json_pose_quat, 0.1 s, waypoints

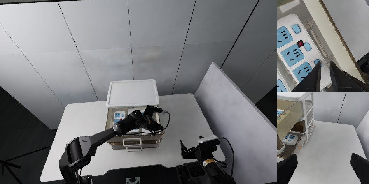R 108 -304 267, 89 5 -46, 11 -99 9, 100. L 223 -124 248, 29 -38 -88, -52 -84 19, 16. Camera -118 -29 920, 67 -4 -74, -9 -100 -3
{"right": {"position": [0.108, -0.304, 0.267], "rotation": [0.012, 0.852, 0.070, 0.518], "gripper": 0.100}, "left": {"position": [0.223, -0.124, 0.248], "rotation": [0.152, 0.938, -0.244, 0.193], "gripper": 0.016}}

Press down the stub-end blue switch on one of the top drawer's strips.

{"left": {"position": [0.223, -0.122, 0.238], "rotation": [0.146, 0.939, -0.245, 0.192], "gripper": 0.014}}
